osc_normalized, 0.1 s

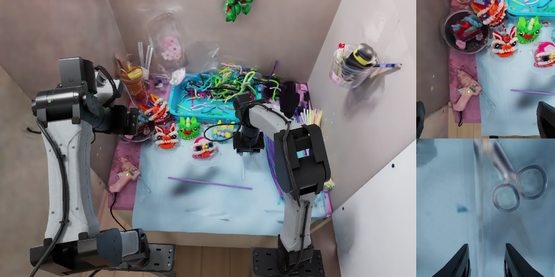R 354 -108 46, -1 -1 -100, 2 -100 1, 32. L 277 260 320, 49 0 -87, -1 -100 -1, 98. Camera -106 1 860, 54 3 -84, 4 -100 -1

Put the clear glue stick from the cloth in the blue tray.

[0.000, 0.008, -0.013, 0.000, 0.006, -0.012, 0.35, 0.000, 0.000, 0.000, 0.000, 0.000, 0.000, -1.00]
